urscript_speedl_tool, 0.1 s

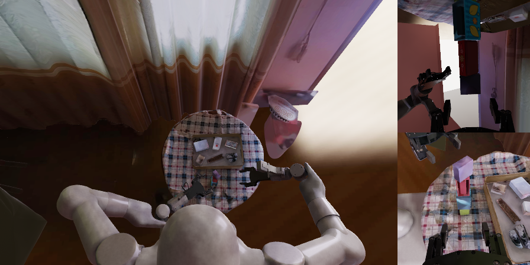R 238 1168 295, -86 51 4, 5 0 100, 54. L 60 1139 265, 77 26 59, -61 0 79, 62. Camera 1353, 2 91 42, 100 -2 0

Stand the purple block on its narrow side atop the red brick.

speedl(in_tool([0.000, 0.000, 0.000, 0.00, 0.00, 0.00]), a=5) # right
rq_move(55) # right
speedl(in_tool([-0.011, 0.000, -0.034, 0.00, 0.00, 0.00]), a=5) # left
rq_move(31) # left
